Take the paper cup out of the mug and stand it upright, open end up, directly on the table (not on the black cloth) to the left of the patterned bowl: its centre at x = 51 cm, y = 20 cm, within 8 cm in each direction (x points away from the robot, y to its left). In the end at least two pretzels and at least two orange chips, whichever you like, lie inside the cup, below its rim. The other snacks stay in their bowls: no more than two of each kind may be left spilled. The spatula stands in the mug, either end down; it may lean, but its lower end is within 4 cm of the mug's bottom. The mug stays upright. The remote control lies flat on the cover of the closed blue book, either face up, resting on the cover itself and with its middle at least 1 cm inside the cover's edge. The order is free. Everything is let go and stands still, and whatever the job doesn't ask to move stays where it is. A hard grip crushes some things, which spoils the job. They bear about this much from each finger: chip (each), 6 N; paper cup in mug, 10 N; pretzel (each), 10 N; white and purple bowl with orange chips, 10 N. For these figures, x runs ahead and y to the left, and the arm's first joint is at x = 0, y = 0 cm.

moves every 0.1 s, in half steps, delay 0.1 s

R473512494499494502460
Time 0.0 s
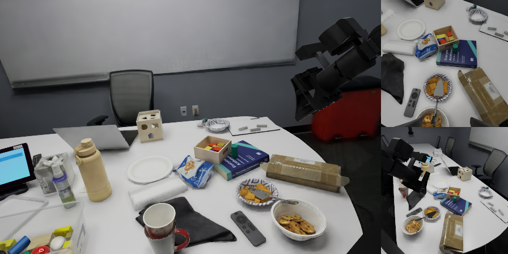C524 R574567402456568558582502558074

R446524486500490504460
R425536484499486506466
R433544484495490504488
R437564486491492500507
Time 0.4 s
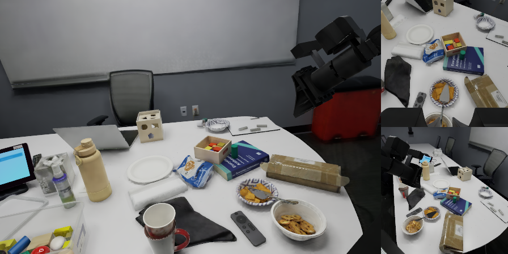C524 R567565400449564558577503564023

R435578485488492498500
R425582479488490498500
R442572484489494499500
R442570484491494500500
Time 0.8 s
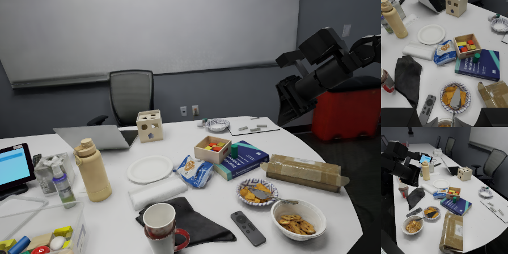C524 R554571397443564552571506570025

R438568484493494501500
R425576479491490500500
R442572482490492497500
R443574483490494497500
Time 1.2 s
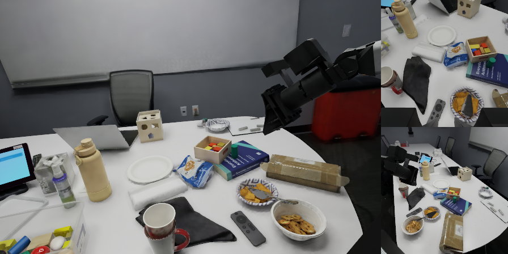C524 R545575396439562549567508574025

R439570482491492500500
R424576476491490500500
R439570478492492498500
R439564478491490500500
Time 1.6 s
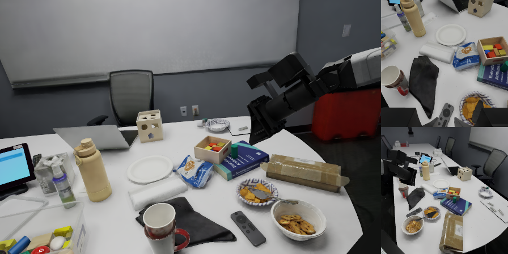C524 R535581394435562544562510578025

R434556480494490503500
R419558478494488503500
R431550480494490503500
R426544480494488506500
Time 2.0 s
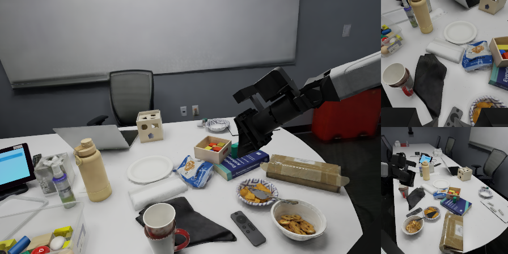C524 R526589391433563540558511581025

R424538481495488509500
R408542477495484509500
R425542475493486505500
R427548471491484504500
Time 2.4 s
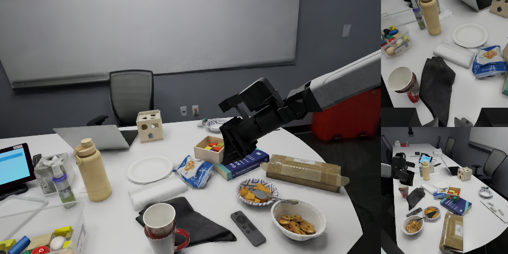C524 R515593390429560536553512584025

R424548472491484504500
R412552470492482507500
R431550469491484504500
R432554465492484502500
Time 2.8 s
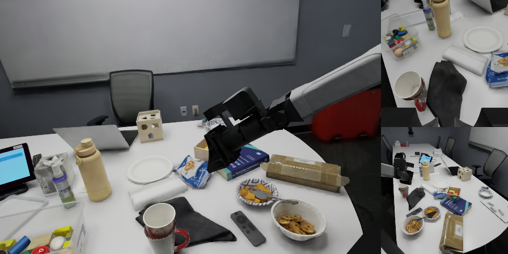C524 R503597388425558531547514587025

R429554468492484502500
R416554470493482505500
R433554468492484502500
R445554467493484501500
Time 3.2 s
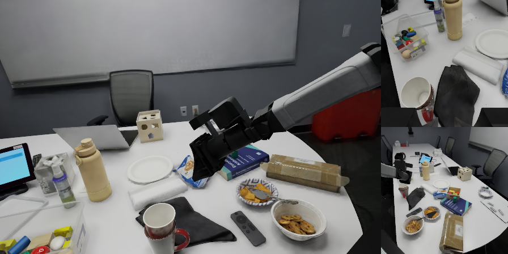C524 R492601385421556526540515590025

R453552470491486500500
R453548474493488501500
R460548473494488499500
R469550474493488496500
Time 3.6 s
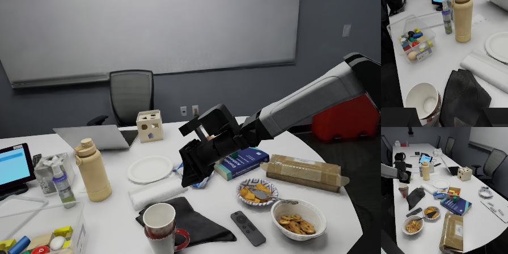C524 R485603384418554522536517592025

R475548475493490496500
R479548477493490496500
R481550476494490494500
R481550476494490494500
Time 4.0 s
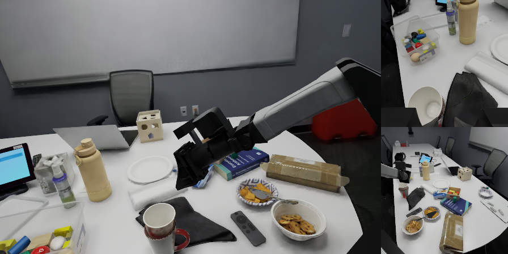C524 R481604383417553520533518593025

R481550476494490494500
R486550476494492494500
R492548477494492494500
R497546480495494493500
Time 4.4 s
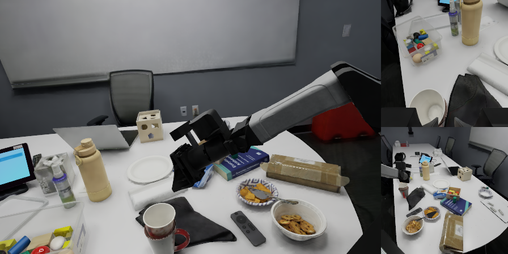C524 R478605382417552518532518593025

R497544480495494493500
R497544480495494493500
R499544481495494493500
R501542482495494493500
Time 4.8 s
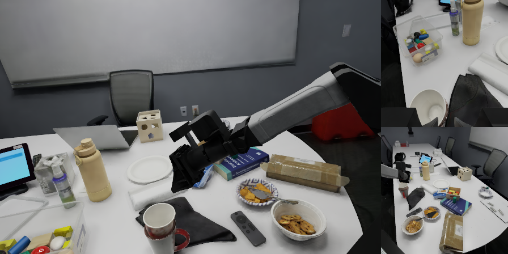C524 R478607381417553517531519593025

R502530488496496495500
R503514495
hold
hold
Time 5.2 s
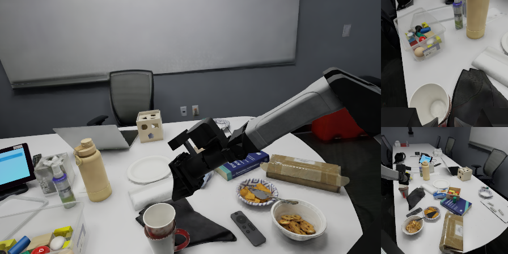C524 R478611380418555514529520594025

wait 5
R504500502
R504502502
R504502500
R504502500
hold
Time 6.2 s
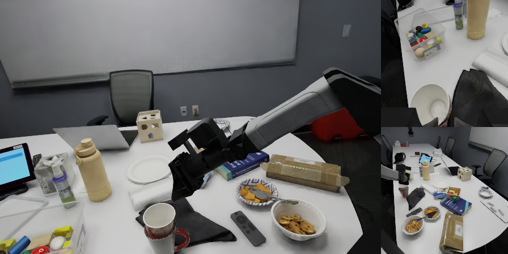C524 R478611380417554514529520594025

hold
R500496500
R499494502
R499496502
R501496503
R481508506
R467518507
R456526510
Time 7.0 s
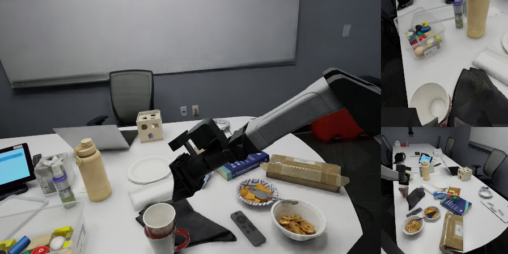C524 R477612380417554514529520594025

R455534512
R470532504
R478532502
R484530500498500495500
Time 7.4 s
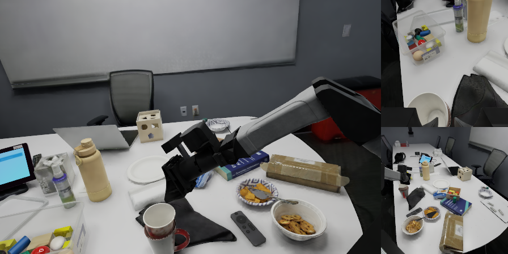C524 R472614382416553515529520594025

R482530499
R483534498498500495500
R486536497497500494500
R486536497497500494500
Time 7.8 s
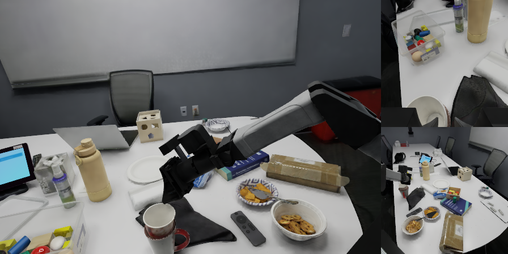C524 R470616383416552515529520594025

R486534497498500495500
R489528496498500495500
R491524495498500495500
R492520493498500495500
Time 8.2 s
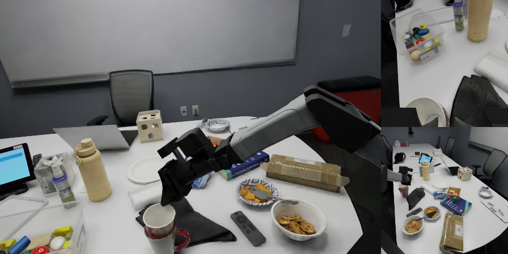C524 R469618383416552515529520594025

R494518494498500495500
R495520493498500495500
R495522493497500494500
R499520493497500494500
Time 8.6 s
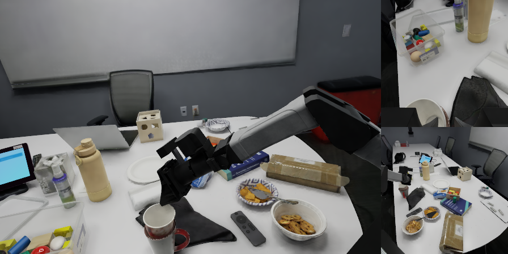C524 R468618383416552515529520594025

R503516495498500495500
R504508497
hold
hold
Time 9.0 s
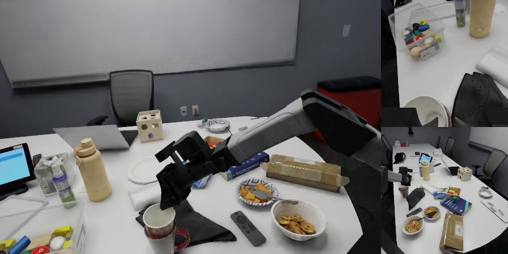C524 R468620382418555514529520594025

R498498504
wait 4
R499498502500500500475
R499498502500500500475
R499498502500500500488
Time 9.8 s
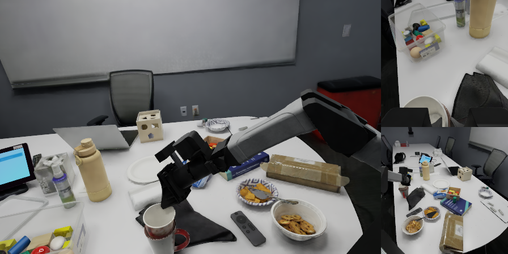C524 R468620382417555514529520594007

hold
hold
hold
R500490500
R500478500
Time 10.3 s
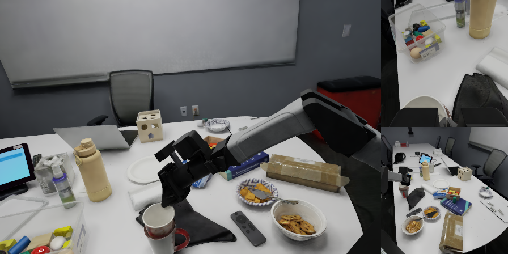C524 R468620382417555514528520594002

R499460502
R499444502
R500420500
R502398501
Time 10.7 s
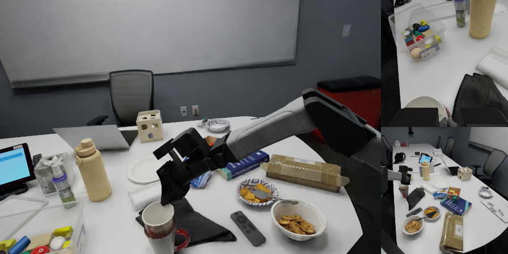C524 R467618382418556513529520594002

R504372500
R506346501502500505498
R505358503502500508498
R534356525503506511498
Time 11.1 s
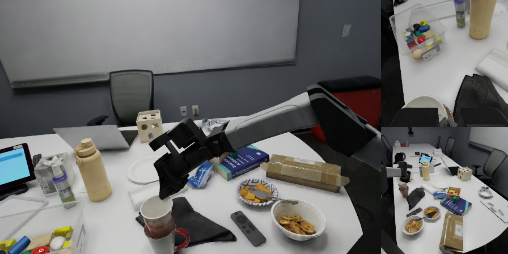C524 R467611382420559513529520593002

R563362548504512509498
R581394560503516506498
R590424577502520505498
R589454579503520504498
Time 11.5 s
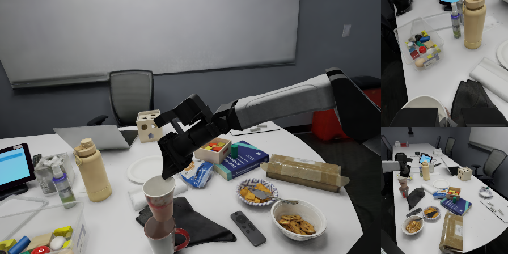C524 R473596387419557516533520592002

R580478571502518505498
R571484562503516506498
R563476560506514510498
R539456544507510516498
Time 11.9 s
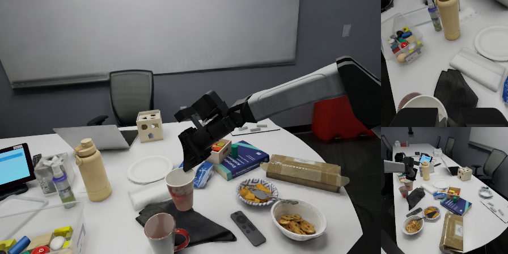C524 R487602397425562522543520588002

R536454547511510517498
R535462549513512518498
R545476552511512517498
R548494558510514515498
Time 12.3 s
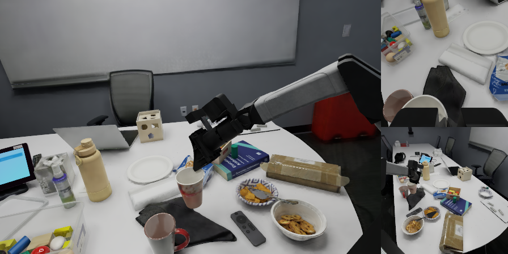C524 R495607404426562527548520585002

R547502560510514515498
R542504557510514515498
R523488542512508516498
R523496542510508515498
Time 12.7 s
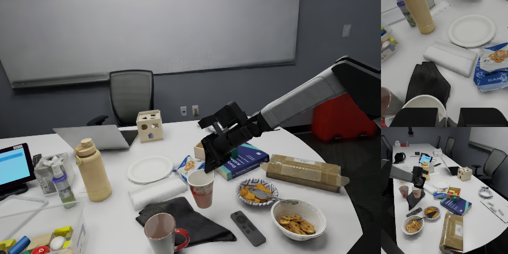C524 R502614411428562532554520582002

R526510544511510513498
R538532546509512509498
R536532538506510506498
R534540534504508505498
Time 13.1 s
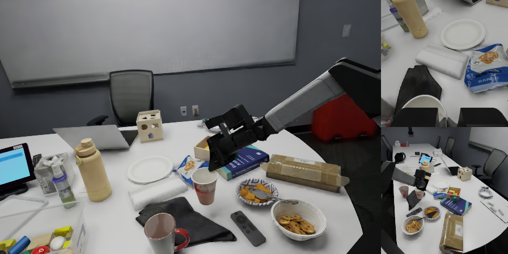C524 R506616416428558537557520580002

R528544529504506505498
R528546524504506505498
R529546523504506502498
R524534518
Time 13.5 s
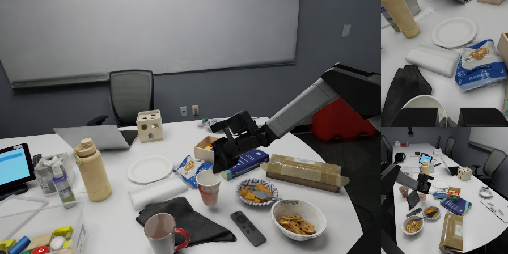C524 R510623420429558540560520578002

R517526514
R513520509504502505498
R511522506
R514526503
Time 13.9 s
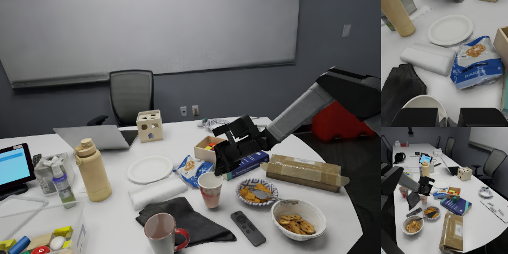C524 R510627422429557541561520577002

R514528503
R515528501
R514522503
R515514501
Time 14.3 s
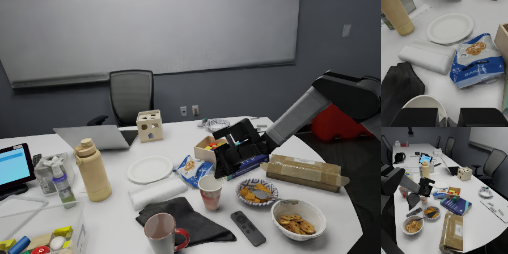C524 R511630422429557541561520577002

R514510503
R514506503502502501516
R514506503502502501516
R514506503502502501515
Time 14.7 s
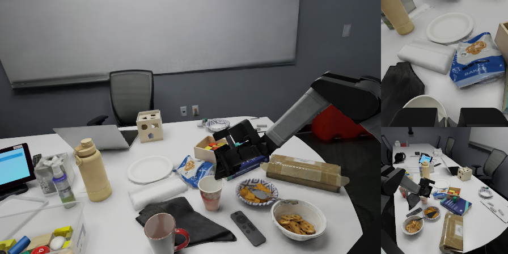C524 R511630422429557541561520577012

R515506501
R508500502
R501494503
R495490502
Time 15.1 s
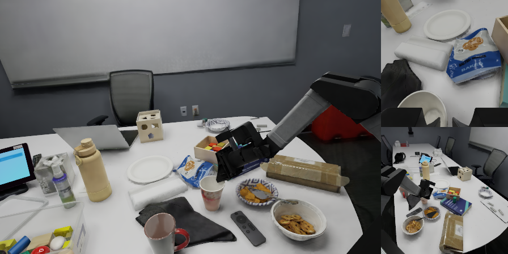C524 R513632422430557542562520576018

R496490500
R497492501
R498494499
R498494499
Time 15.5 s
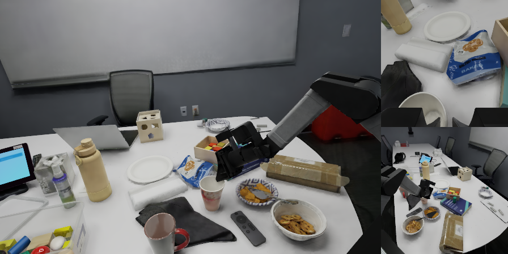C524 R513632423429557542562520576018

R498494499
R498494499
R498494499
R498494499
R500494500
R500494500
R500494500
R500496500
R500496500
R500496500
R500496500
R500496500
R500496500
R500496500
R500496500
R500496500
R516464488
R530432478498500499500
R541430475491502491500
R541442479486504483500
R550482484476506473508
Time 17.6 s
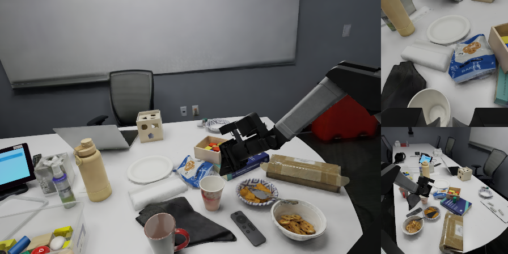C524 R516621419429557542562520576018

R562520482465508460508
R566534484461510456505
R569530483461512456500
R570534481460512453500
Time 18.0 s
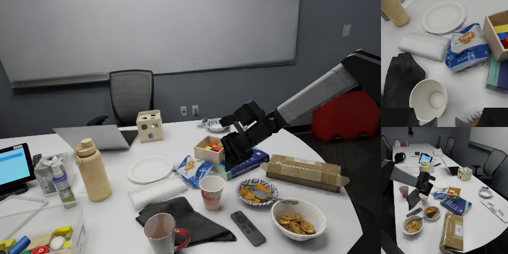C524 R523617417440572535567520572026

R574542477458514452500
R578554474456514451500
R583570470454514447500
R588582464450516445500
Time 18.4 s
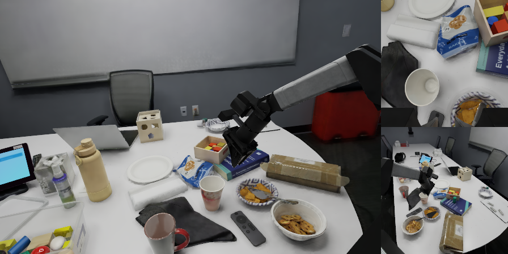C524 R529615417453583528572518567026

R588580464452516446500
R589576462454516447500
R590570465455516448500
R584566468458516452500
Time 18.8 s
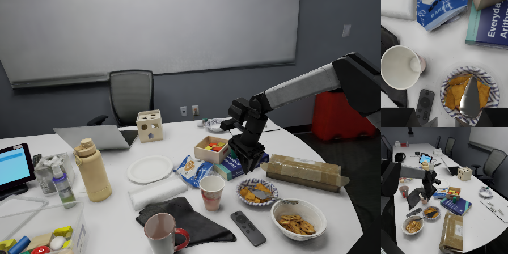C524 R539621414473595513579514560026

R578564470461514456500
R568558471467512461500
R550548475473510469500
R541542479478508474500
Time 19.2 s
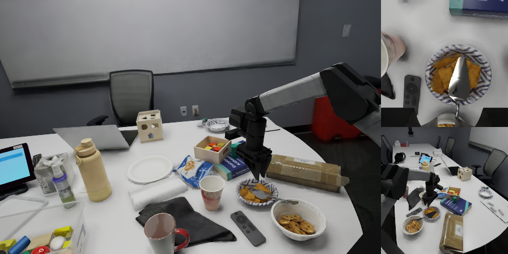C524 R548626411490600499583509555026

R533538486482508479500
R531540490484508480500
R533542491484510480500
R532542492484510480500
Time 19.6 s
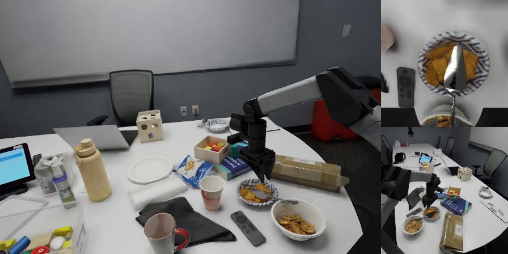C524 R552627409498600492585506553026

R529542493486508481500
R529542493486508481500
R522538494488506484500
R516534495491506488500
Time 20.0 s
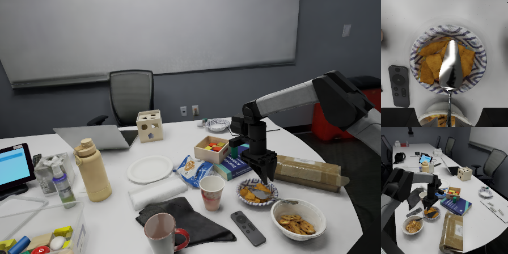C524 R554629409502599489585504552026

R514532496492506489500
R510532499493506492500
R509532500495506493500
R508532502495506493500
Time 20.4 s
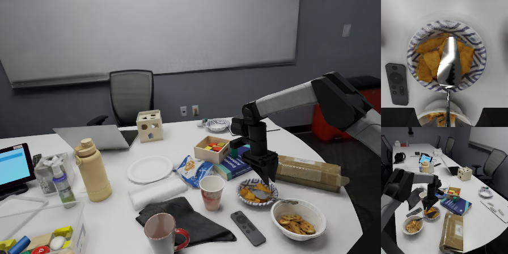C524 R555629408504599487586503551026

R509532500495506493500
R507522499497504494500
R504510497
hold
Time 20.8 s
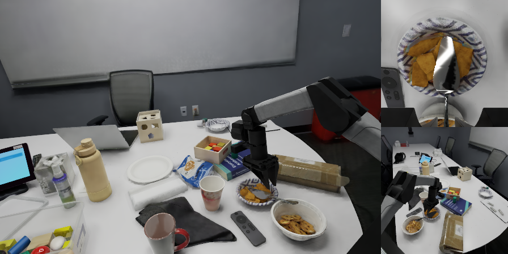C524 R557633408507599485587501549026

R496496503
R497498501
hold
hold
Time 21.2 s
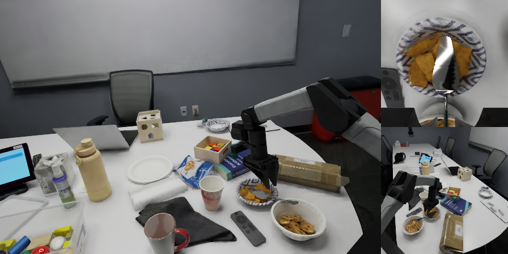C524 R557633408507599485587501549026

R500518496
R504532493
R505544491
R508548490
R502538496
R499536497
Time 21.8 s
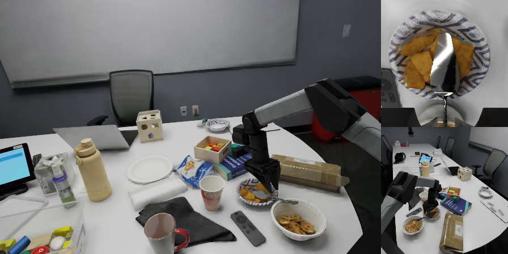C524 R558637407508598484587501549026

R499536497
R503538495
R505540491
R505542491
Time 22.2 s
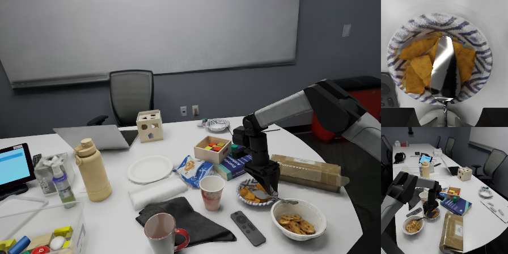C524 R558639407507599485587501549026

R506542489
R505536491
R505530491
R504524493
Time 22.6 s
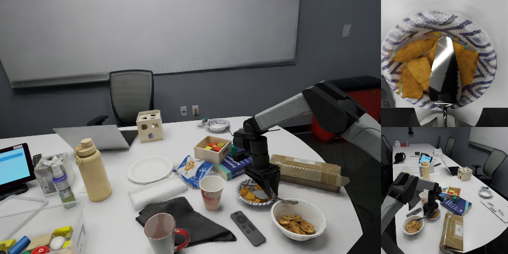C524 R558642407507599485587501549026

R504522493
R505522491
R504518493
R503512495
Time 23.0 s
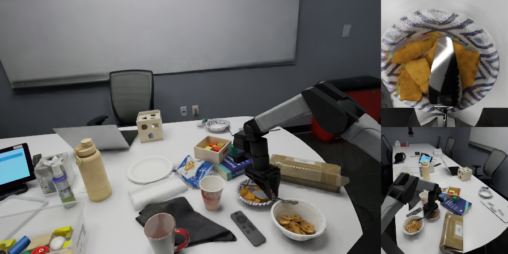C524 R558644406507599485587501549026

R500506500
hold
hold
hold
